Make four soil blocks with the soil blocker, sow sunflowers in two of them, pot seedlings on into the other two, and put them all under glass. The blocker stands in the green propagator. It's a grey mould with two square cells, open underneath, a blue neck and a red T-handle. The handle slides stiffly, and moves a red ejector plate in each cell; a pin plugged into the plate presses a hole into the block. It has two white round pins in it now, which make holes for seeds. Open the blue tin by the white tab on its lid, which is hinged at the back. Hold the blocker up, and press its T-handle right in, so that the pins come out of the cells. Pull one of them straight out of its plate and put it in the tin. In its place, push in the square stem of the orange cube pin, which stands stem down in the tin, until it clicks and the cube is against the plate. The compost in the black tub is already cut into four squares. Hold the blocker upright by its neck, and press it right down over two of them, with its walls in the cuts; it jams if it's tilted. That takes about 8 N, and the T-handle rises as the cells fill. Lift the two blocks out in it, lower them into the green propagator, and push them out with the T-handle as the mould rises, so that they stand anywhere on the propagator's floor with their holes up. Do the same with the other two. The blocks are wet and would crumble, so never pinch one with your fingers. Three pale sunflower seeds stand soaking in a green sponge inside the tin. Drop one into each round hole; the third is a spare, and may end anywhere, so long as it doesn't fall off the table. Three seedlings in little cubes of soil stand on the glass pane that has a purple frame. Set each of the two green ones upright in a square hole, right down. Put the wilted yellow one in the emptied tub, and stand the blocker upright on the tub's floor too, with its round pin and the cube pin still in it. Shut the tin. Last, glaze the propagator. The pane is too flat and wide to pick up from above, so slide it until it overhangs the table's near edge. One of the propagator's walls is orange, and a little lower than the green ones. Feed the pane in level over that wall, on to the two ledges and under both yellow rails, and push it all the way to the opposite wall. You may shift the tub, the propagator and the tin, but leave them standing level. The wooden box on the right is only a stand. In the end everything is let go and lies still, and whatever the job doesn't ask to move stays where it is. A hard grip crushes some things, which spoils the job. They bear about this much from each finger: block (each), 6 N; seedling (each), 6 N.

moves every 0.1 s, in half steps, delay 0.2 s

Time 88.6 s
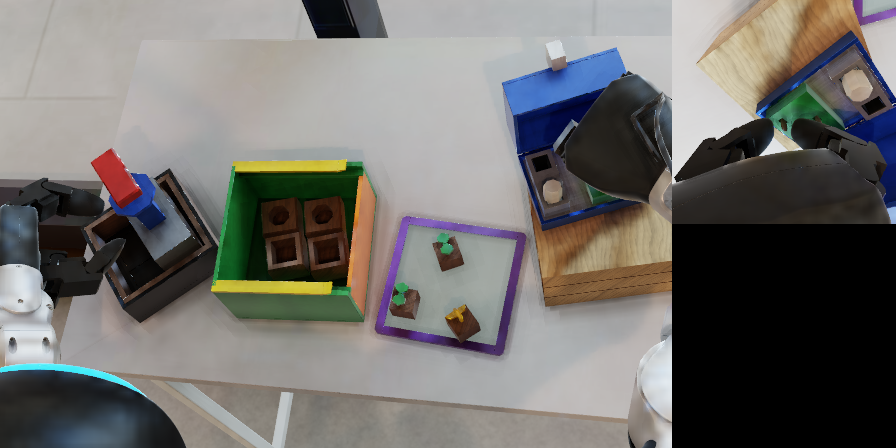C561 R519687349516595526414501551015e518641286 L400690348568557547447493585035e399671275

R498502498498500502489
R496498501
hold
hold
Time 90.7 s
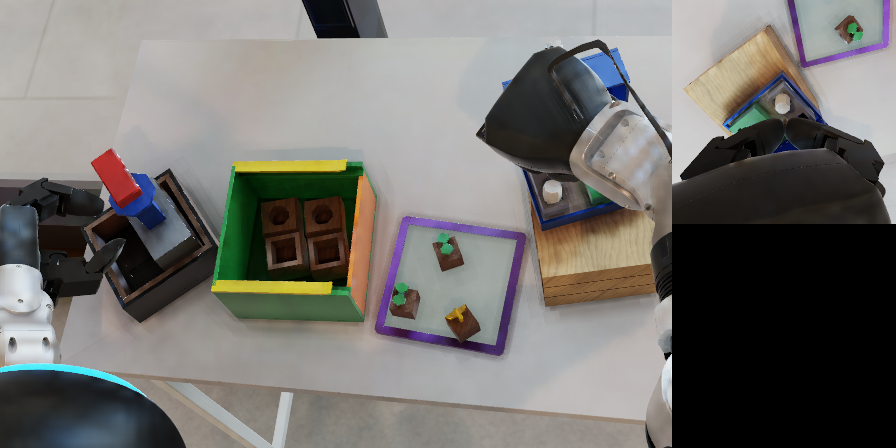C561 R502677346507600507413502550001e520637286 L400690348568557547447493585035e399671275

R467490511487506510500
R475492511491506507500
R475494509491504507500
R469494510491502507500
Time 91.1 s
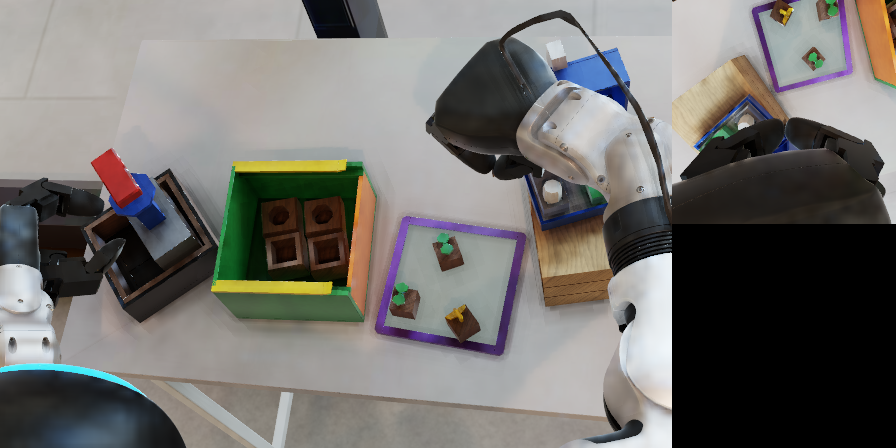C561 R492677347499600495414502551001e515638290 L400690348568557547447493585035e399671275

R475494509493502507500
R483494508495504505500
R485494506495502505500
R485494508497502505500
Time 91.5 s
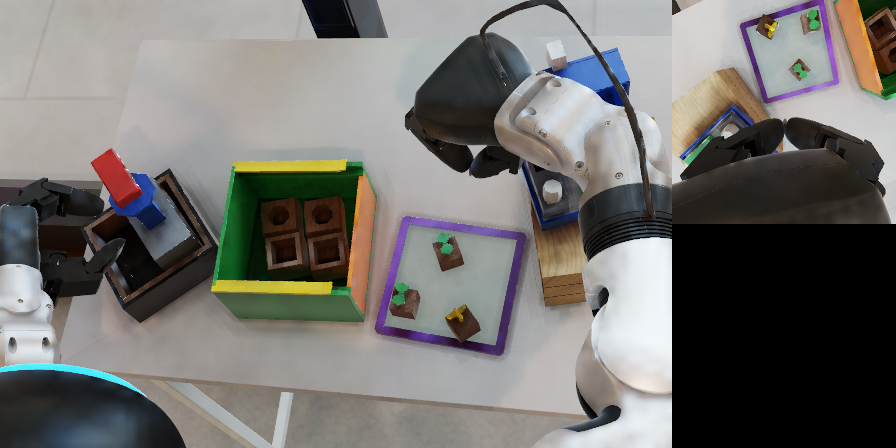C561 R487677348495599488414502551001e512639293 L400690348568557547447493585035e399671275

R483494508497502505500
R485494508496502503500
R489492508
R495492507
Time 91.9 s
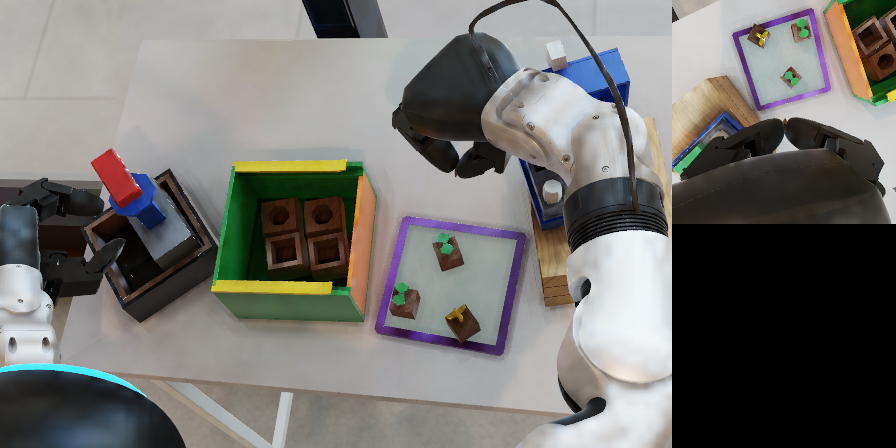C561 R485678348493599485414502552001e510639294 L400690348568557547447493585035e399671275

R501494504
R499494504
R499492504
R499494504
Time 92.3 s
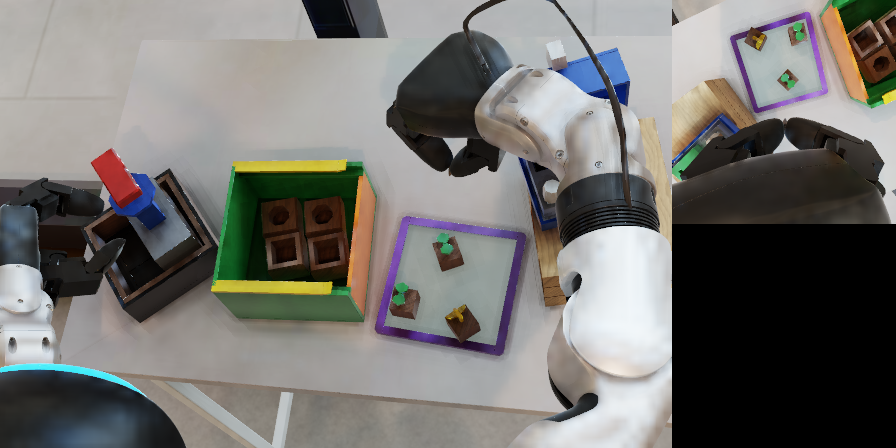C561 R484677349492598483414502552001e508639295 L400690348568557547447493585035e399671275

R498494502
R501496504
R498496502
hold
hold
